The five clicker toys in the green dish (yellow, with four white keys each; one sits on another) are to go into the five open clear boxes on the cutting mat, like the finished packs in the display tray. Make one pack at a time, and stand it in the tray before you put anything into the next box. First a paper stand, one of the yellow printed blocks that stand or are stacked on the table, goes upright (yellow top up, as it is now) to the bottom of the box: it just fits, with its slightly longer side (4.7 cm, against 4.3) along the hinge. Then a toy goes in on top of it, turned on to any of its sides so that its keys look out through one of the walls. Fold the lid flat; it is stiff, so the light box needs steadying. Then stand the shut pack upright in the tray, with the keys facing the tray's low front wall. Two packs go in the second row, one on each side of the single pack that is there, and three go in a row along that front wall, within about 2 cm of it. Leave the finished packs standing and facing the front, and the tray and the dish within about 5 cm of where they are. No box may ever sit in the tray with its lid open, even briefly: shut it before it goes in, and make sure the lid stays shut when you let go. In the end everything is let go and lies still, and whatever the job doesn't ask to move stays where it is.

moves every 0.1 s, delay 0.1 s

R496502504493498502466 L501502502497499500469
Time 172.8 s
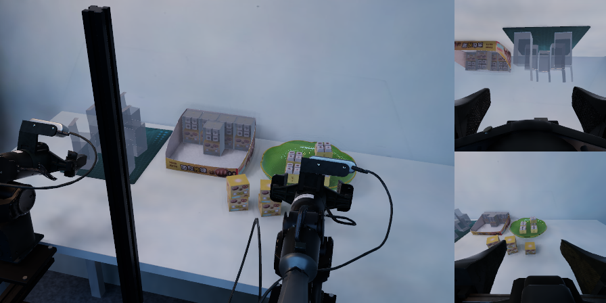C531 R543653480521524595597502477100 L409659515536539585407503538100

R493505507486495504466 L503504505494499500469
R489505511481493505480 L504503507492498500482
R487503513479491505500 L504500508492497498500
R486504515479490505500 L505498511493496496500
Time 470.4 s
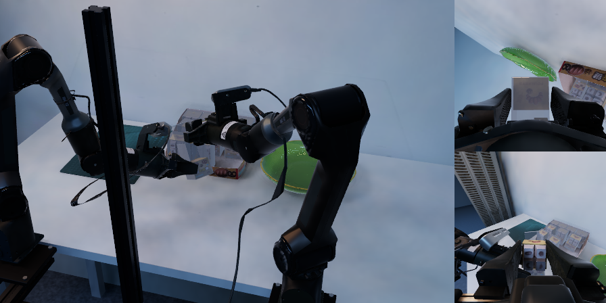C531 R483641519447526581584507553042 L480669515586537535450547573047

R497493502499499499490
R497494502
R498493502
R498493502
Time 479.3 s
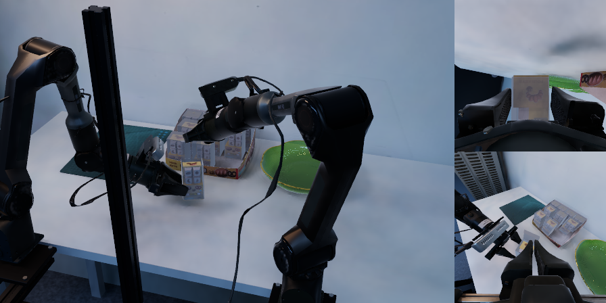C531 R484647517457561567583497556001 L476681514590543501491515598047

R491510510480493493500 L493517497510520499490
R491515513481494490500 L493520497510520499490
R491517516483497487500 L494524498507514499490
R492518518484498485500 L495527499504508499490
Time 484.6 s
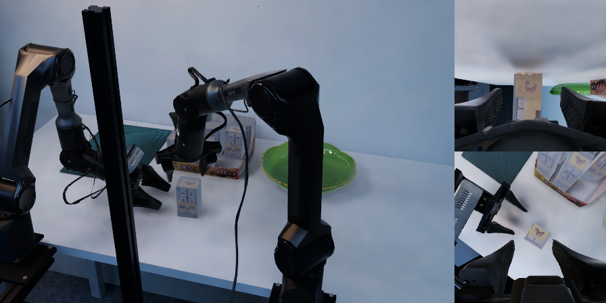C531 R476670509488594532595502530069 L462689516589543483518502598071

R499493501504525501500 L487484501
R499493502504518501500 L491487500
R499493503505516501500 L492489499
R499493503505516501500 L493488499
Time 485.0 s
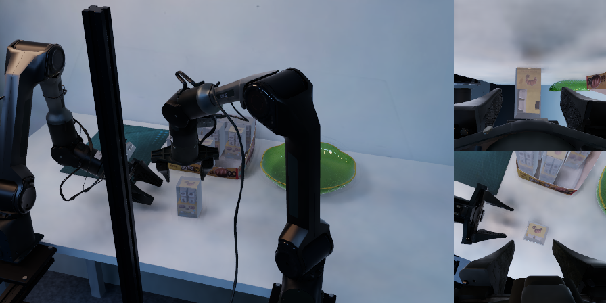C531 R476671508497594535600501507069 L457686517588544483518502598071

R498493503505516501500 L494488499
R498493503506515502500 L494488498501502498500
R499493503506514501500 L494488498501502497500
R499494503506513501500 L494487498501502497500
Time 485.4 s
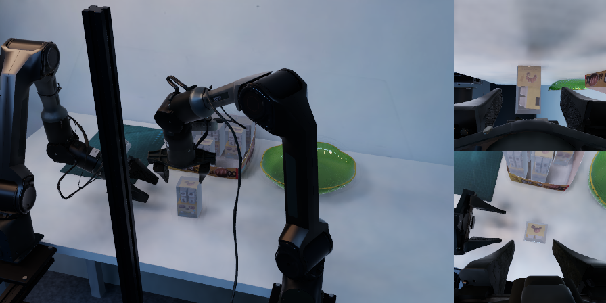C531 R476672508502592538600500493069 L455685517588544483518502598071

R500494503505511501500 L496487498501502497500
R499493504504507501500 L498489498501502497500
R499491504503504502500 L500491498501502497500
R498491504503503502500 L501492498501501497500
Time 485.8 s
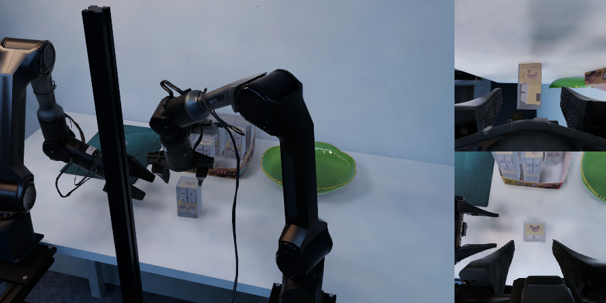C531 R476673507507591540599500483069 L453683517588543483518502598071

R498491505503502501500 L501492498
R498491504503502501500 L501493498
R499491504503502501500 L502493499502501498500
R498490505503502502500 L502492499502501498500
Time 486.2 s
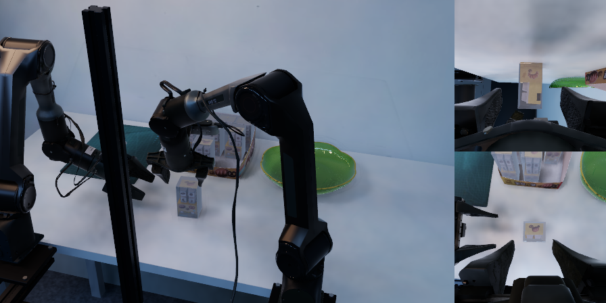C531 R476673507507591540599500483069 L453683517589543482518502598071

R498490505503502502500 L502492499502501498500
R498490505503501501500 L502493499501501498500
R498491505503501501500 L502494499
R498491505503501501500 L502494499
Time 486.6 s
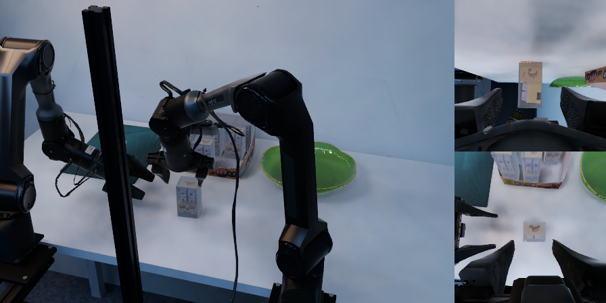C531 R476673507507591540598500483069 L453683517589543483518502598071

R498491505503502502500 L502494499501502498500
R498491504503502502500 L502494498501502498500
R498491504503501502500 L501494497
R498491504502501501500 L502494498501502498500
R498491504502501501500 L502494498501501498500
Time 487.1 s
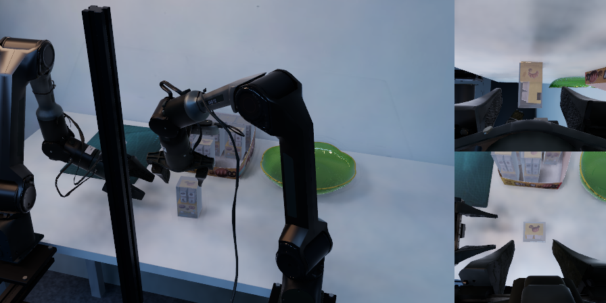C531 R476673507507591540598500482069 L453683517588543482518503598071

R498491505503501502500 L502494498502501498500
R498491505503501502500 L502494498502502498500
R498491504503501502500 L502494499502502498500
R498491504503502502500 L502494499502501498500
R498491504503501502500 L502494498502501498500
R498491504503501502500 L502494498502502498500
R498491504502501502500 L502494499502502498500
R498491504502501501500 L502494499502501498500
R498491504503501501500 L502494498502501498500
R500500510503501502500 L502494498502502498500
R503509516503500502500 L502494499502502498500
R503516519503500502500 L502494499502501498500
R503519519 L502494498502501498500
R501513515 L502494498502502498500
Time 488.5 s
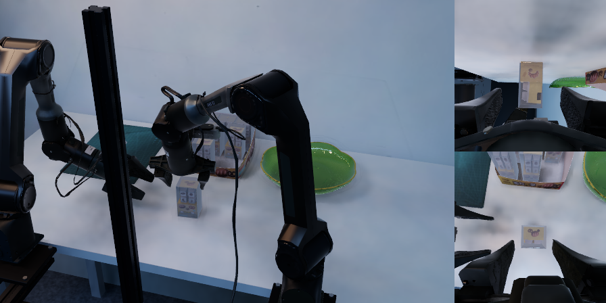C531 R477678510507591540599499483069 L453683517588543482518503598071

R500507512 L502494499502502498500
R500502509 L502494499502501498500
R500499508 L502494498502501498500
R500497507 L502494498502502498500
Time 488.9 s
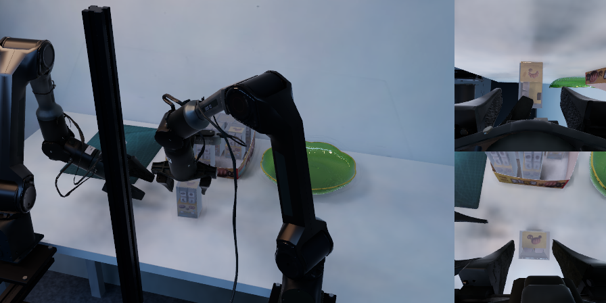C531 R478682512507591541599500484069 L453683517588543482518503598071

R500496506 L502494499502502498500
R499495505502501501493 L502494499502501498500
R499494505502501501493 L502494498502501498500
R499494505502501501486 L502494498502502498500
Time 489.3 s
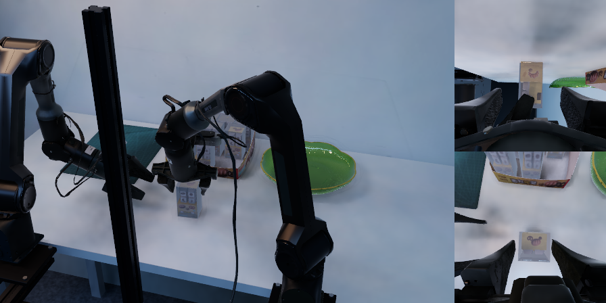C531 R478683513507591541599500484065 L453683517588543482518503598071

R499493505502501502486 L502494499502502498500
R499493505502502502486 L502494499502501498500
R499493505502501502486 L502494498502501498500
R499493505502502502493 L502494498502502498500
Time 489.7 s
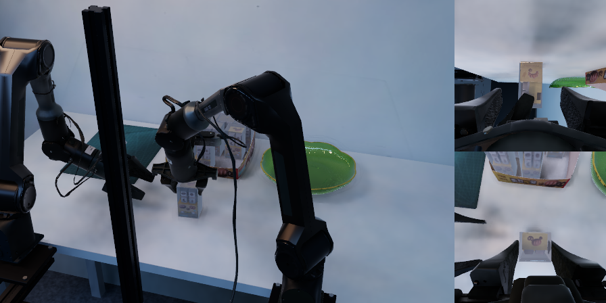C531 R478683513507591541599499484051 L453683517588543482518503598071

R499493505502501502493 L502494499502502498500
R500480505502502502493 L502494499502501498500
R500468506502502502490 L502494498502501498500
R505459513503503502490 L502494498502502498500
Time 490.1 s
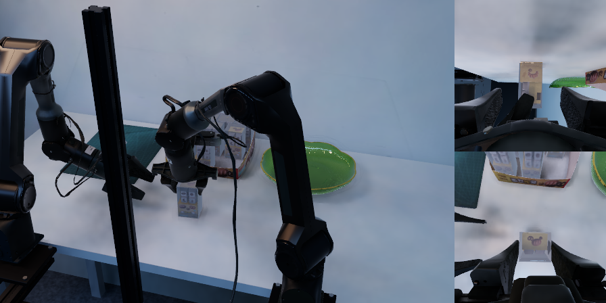C531 R478682513507591540599499484051 L453683517588543482518503598071

R511455520503504501490 L502494499502502498500
R518462528502506501490 L502494499502501498500
R522469533502507500490 L502494498502501498500
R523473535502507501490 L502494498502502498500
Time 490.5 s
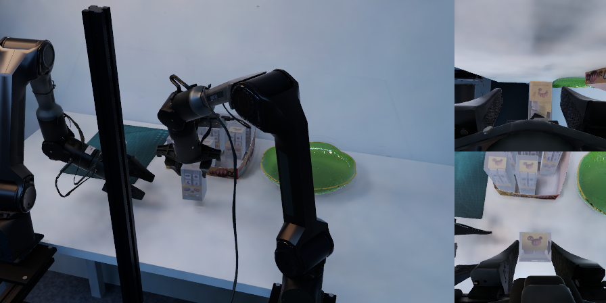C531 R481673518509591540598499481051 L453683517588543482518503598071

R524477535502506500490 L502494499502502498500
R523480535501506500490 L502494499502501498500
R523482536501505500490 L502494498502501498500
R522485537501504501490 L502494498502502498500
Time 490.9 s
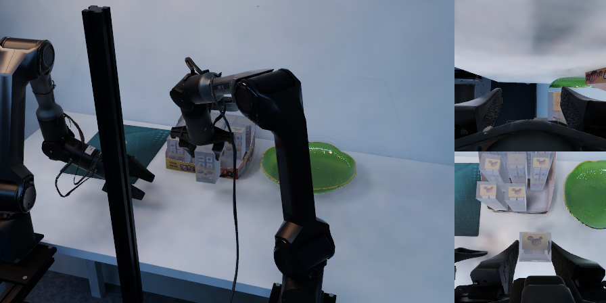C531 R489668529512591539597498475051 L453683517588543482518503598071

R521487538502504501490 L502494499502502498500
R519490540502503502490 L502494499502501498500
R516493540503502502490 L502494498502501498500
R511492528503501502490 L502494498502502498500
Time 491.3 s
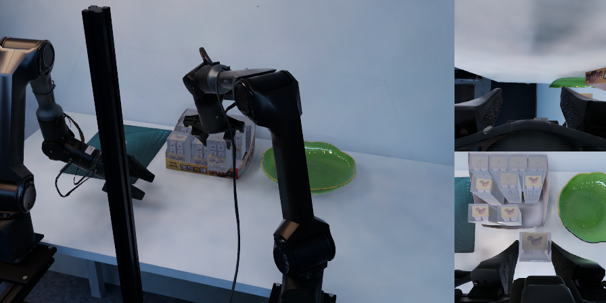C531 R496668541514591538596498472051 L453683517588543482518503598071

R508493525503500502490 L502494499502502498500
R507493524503500502490 L502494499502501498500
R506493525504500502490 L502494498502501498500
R505492521504501502490 L502494498502502498500
